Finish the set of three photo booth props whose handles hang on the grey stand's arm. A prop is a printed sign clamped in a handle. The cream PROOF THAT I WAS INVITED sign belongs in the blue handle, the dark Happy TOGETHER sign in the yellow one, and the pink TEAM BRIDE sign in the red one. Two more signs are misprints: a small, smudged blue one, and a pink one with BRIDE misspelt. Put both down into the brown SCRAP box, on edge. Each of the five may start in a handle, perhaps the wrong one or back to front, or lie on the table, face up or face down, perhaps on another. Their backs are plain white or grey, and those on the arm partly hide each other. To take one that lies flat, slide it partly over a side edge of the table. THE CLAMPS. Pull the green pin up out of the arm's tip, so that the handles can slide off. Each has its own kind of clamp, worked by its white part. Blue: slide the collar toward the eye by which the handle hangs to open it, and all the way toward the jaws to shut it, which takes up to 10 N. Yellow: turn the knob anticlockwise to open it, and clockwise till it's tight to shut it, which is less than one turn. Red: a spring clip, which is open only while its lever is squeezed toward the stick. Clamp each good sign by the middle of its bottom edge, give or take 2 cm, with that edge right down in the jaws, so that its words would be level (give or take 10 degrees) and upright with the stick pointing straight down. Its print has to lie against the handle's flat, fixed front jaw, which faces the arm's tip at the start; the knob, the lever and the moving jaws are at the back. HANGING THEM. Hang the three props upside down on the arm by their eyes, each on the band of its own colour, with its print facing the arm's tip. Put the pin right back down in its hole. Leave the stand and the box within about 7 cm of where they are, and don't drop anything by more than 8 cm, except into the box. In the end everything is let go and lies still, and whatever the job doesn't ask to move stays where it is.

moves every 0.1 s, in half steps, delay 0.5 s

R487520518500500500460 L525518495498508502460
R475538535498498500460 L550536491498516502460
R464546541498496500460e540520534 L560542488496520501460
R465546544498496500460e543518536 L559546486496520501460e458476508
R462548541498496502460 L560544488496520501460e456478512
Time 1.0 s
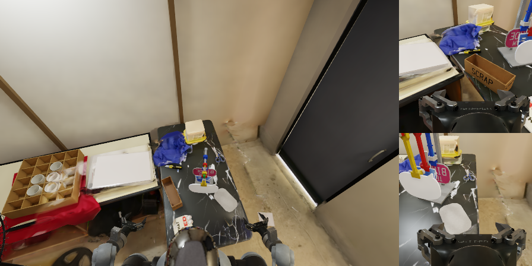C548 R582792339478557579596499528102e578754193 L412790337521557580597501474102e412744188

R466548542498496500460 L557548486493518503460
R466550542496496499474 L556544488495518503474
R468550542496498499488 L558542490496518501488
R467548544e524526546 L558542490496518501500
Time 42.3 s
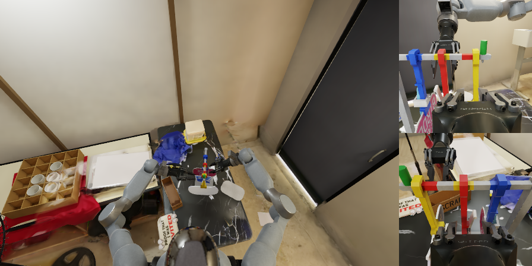C548 R519783411425565505507501600051e606732324 L497778393595530494494500400029e392745315

L485532522499500508500e513480522
L489522519499498506500e510480518
L485528520501498508500
L489526519501500506500
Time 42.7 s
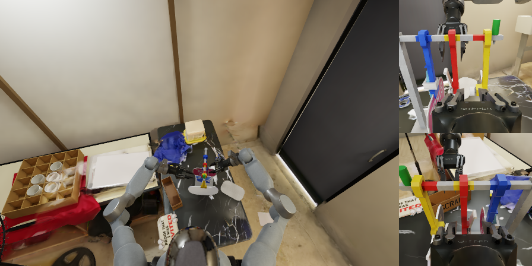C548 R519783411425565505507501600051e606732324 L493787400592539494494501400029e397744320

L492520515499500506500
L492518513
L493514509
L495514505501500504500e503486508
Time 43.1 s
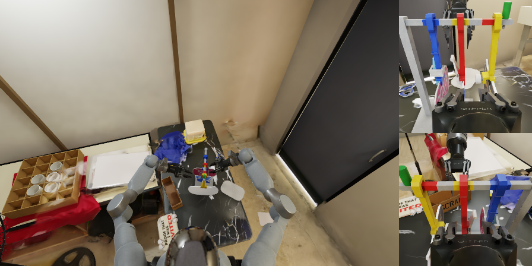C548 R519783411425565505507501600051e606732324 L490794405590544495494500400029e400741324

L495512507e503484510
L493510507
L493512507500500502500
L497508504
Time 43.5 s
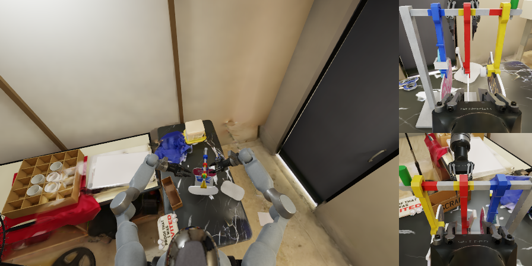C548 R519783411425565505507501600051e606732324 L488797408588547495494500400029e403740327

L500504502
hold
hold
hold
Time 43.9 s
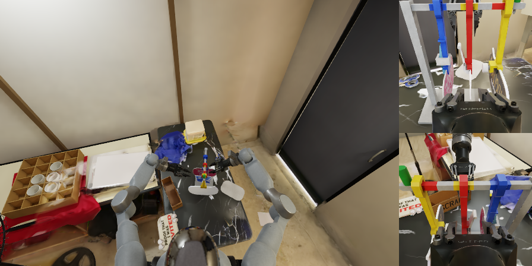C548 R519783411425565505507501600051e606732324 L487799409587549495494500400029e404738328

hold
hold
R480510501500498502500 L525514497
R464518501501498504500 L543526496
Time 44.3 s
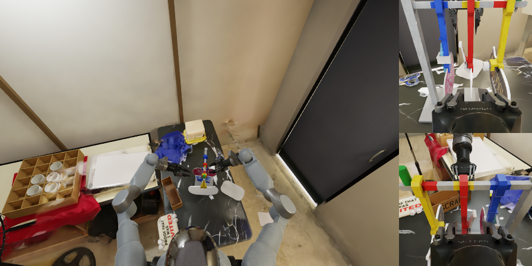C548 R519783411425565505507501600051e606733324 L487800410587549495494500400029e406738329

R460522500 L549528493
R472518500 L535522497
R478516501 L524518499
R484518502 L522516499
R488518500 L518512501
R490514501 L514510500
R492512501 L510508501
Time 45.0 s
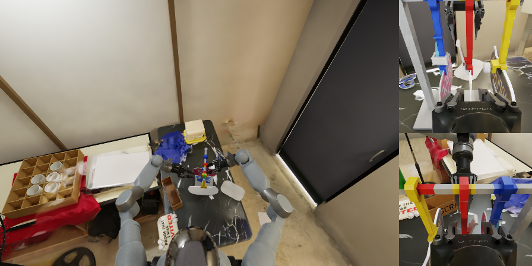C548 R512785411423564505506500600051e603734325 L494804409587549494493500400029e409740329

R494510501 L510508499
R494510501e499492504 L510506501e503492507
R494510501e499492504 L510508499e503492507
R498510502 L508506501
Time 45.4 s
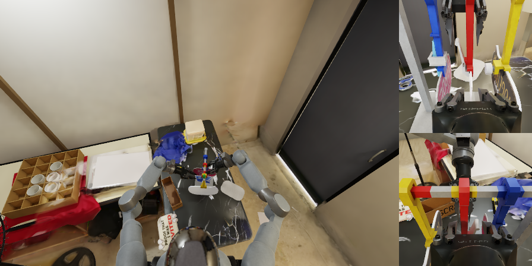C548 R508788411423564505506500600051e601736326 L499807409587549494493500400029e412741330

R498504502 L506502503
L504500503500498500470
L500500502500498500471
L500500500500500500481
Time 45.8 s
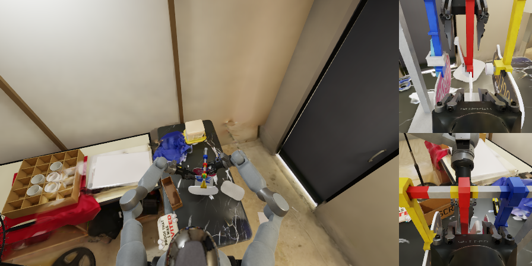C548 R506789411423564504506500600051e600736327 L501808408587549494494500400029e413741330

hold
hold
hold
hold
